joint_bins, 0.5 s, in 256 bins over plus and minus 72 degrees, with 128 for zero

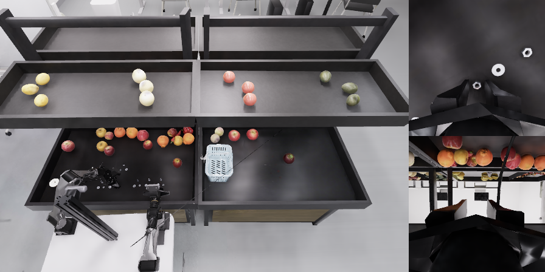R joints 0 12 -5 2 19 -2, 188 -295 274, 94 -1 -34, 1 100 -1, 29. L joints -35 133 -72 -2 37 3, 311 79 16, -2 -1 -100, 58 82 -2, 26. Camera -445 -565 1627, 60 -2 -80, -4 -100 0

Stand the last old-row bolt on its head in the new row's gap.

128 128 128 128 128 128 88 134 127 100 129 147 127 82
